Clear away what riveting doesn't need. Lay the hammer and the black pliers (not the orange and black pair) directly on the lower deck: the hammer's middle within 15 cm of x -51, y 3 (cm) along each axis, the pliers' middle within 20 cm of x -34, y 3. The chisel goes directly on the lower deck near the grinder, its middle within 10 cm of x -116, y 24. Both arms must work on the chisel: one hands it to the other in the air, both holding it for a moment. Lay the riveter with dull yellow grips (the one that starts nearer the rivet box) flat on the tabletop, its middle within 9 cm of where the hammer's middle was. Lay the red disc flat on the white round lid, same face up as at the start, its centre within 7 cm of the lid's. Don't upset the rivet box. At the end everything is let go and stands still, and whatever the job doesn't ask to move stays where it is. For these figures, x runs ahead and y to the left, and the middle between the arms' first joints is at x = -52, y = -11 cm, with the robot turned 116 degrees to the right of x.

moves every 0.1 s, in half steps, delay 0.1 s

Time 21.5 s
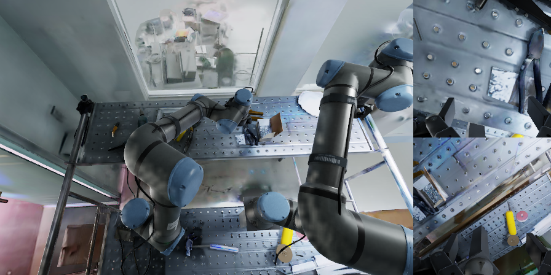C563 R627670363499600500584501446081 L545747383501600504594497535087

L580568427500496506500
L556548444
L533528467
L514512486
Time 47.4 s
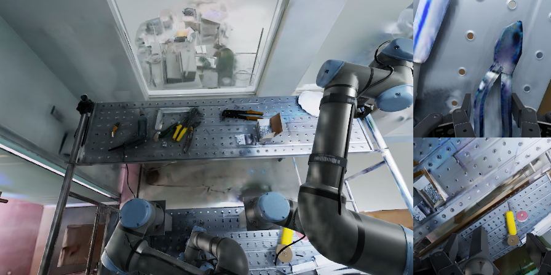C563 R627670363499600500584501446081 L498874218501600501531500405050

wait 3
L502506499
L500514500
L500518500
L500518500
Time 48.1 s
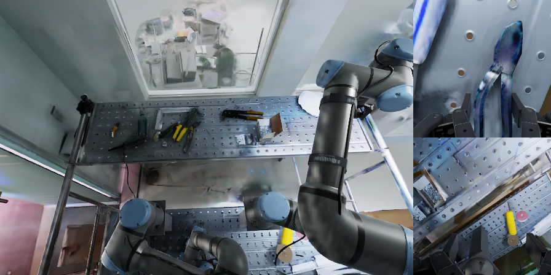C563 R627670363499600500584501446081 L498875218501600501531500405050

L500512500
L500510500
L500506500500502500515
L500506500500502500515
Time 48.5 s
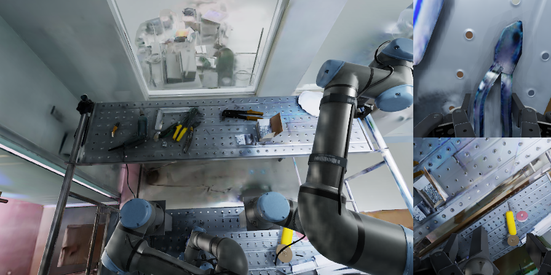C563 R627670363499600500584501446081 L498878218501600500531500405050

L500502500500502500515
L500502500500500500512
L500480500
L500458500
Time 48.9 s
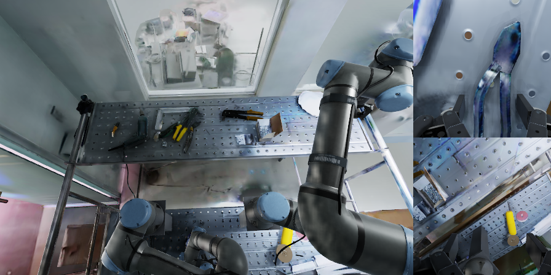C563 R627670363499600500584501446081 L498878218501600500530500405066

L501422504501496497500
L503404508501492497500
L505392526504478494500
L506394540504466492500
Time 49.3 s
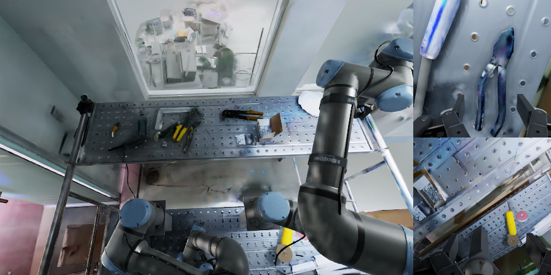C563 R627670363499600500584501446081 L498862219502600501535501406066

L508396552505458490500
L511398554505458490500
L514400559506458492500
L516402562506456494500
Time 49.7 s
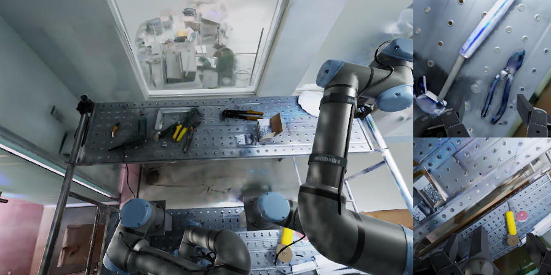C563 R627670363499600500584501446081 L499843229507600506559501419066

L520404567504456494495
L522404569502456495495
L524404574501456497494
L527404577501456497500
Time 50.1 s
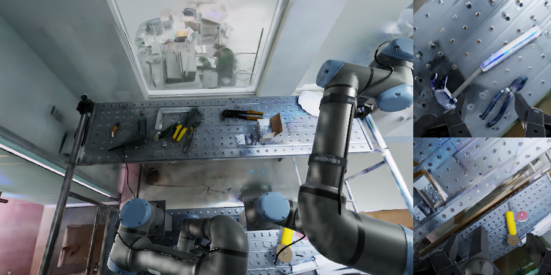C563 R627670363499600500584501446081 L503826242508599510579500439061

L530406583502458499500
L529406587502460499500
L524406591500462500500
L520408591500464500500
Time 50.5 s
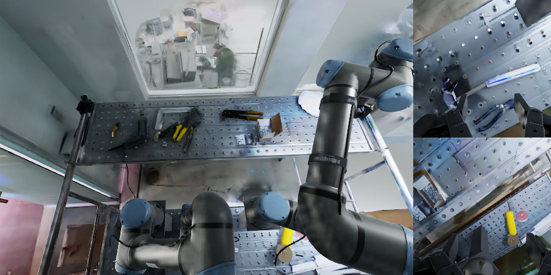C563 R627670363499600500584501446081 L508809257505599513592501461060

L514410593500468500500
L512410593500472500500
L504412596500478500495
L503414597500480500495
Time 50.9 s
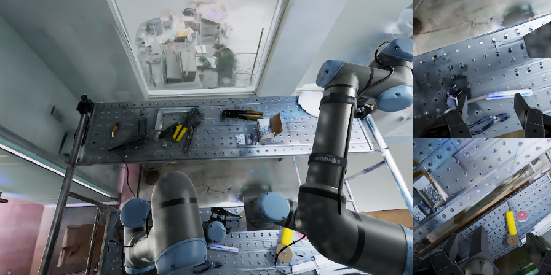C563 R627670363499600500584501446081 L511792275502599513598501479060

L494416598500482500494
L492416598499484498500
L486416598501488497500
L482416600502490499500
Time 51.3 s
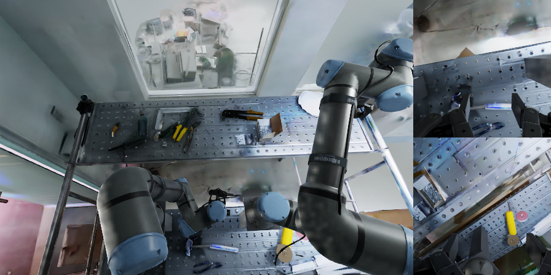C563 R627670363499600500584501446081 L509777292501599513599500489054

L475418598500492500500
L471418597500492500500
L464420596
L460420595500496500500
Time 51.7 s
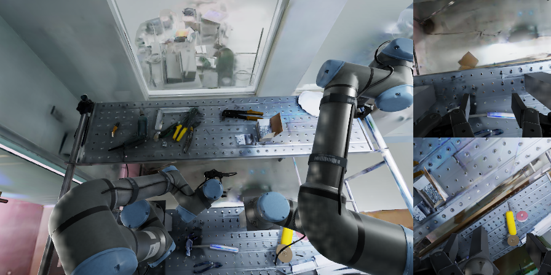C563 R627670363499600500584501446081 L504762310500599513600500494054

L453422593500498500495
L450424592500498500495
L444424588502500499494
L438424583
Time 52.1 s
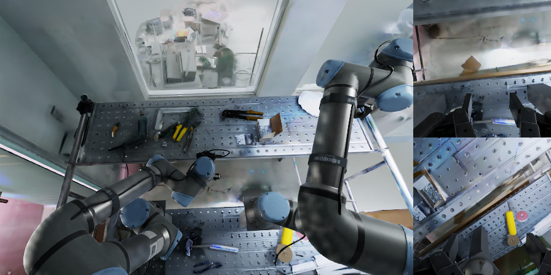C563 R627670363499600500584501446081 L495748327500599513600500495049

L430422578504500499500
L427424575
L421424571504500501500
L420424569504500501500
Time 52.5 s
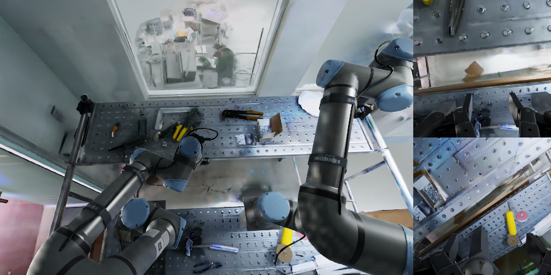C563 R627670363499600500584501446081 L481735341501599515600500495048

L415424564506500500500
L414426562506500500500
L411426559506500500495
L410426557506500500495
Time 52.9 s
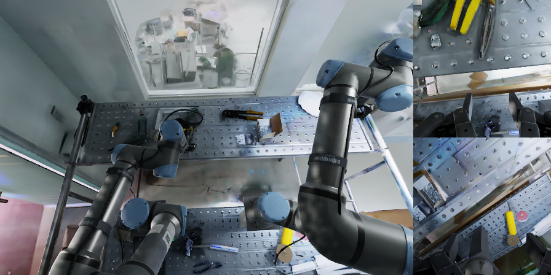C563 R627670363499600500584501446081 L466721353501598519600500495048

L409426554506500500494
L408428552506500500500
L406428553508500499500
L406428551508500499500
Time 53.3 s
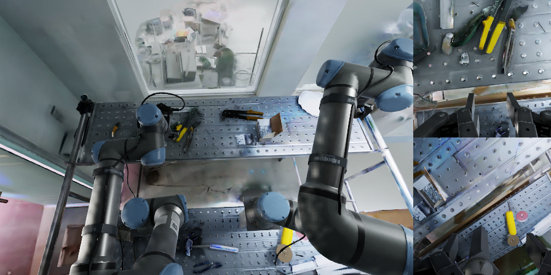C563 R627670363499600500584501446081 L449708363501597523600500495042

L406428551508500499500
L409430547506500500500
L441456532
L476482511
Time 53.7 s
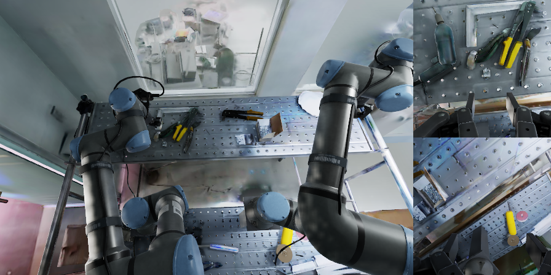C563 R627670363499600500584501446081 L433695371501596527600500495042

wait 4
R499504504500498500500
R497514522500490500500
R490530548500478500500
R481546572500464500500
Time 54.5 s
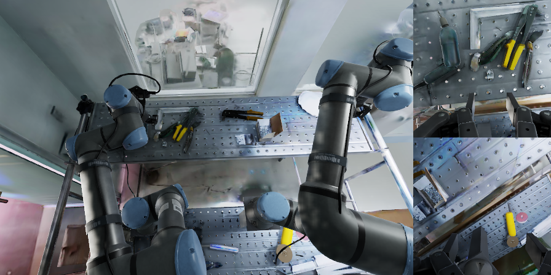C563 R627672366499600500587501451081 L433695371501596527600500495042

R472562593500452500500
R460576610500442500500
R446592623500434500500
R433604628500428500500
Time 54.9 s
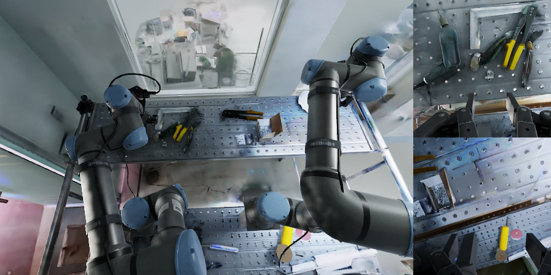C563 R621683382499600500598501478081 L433695371501596527600500495042

R418616629500422500500
R404624625500418500500
R391630617500414500500
R381636606499414498500
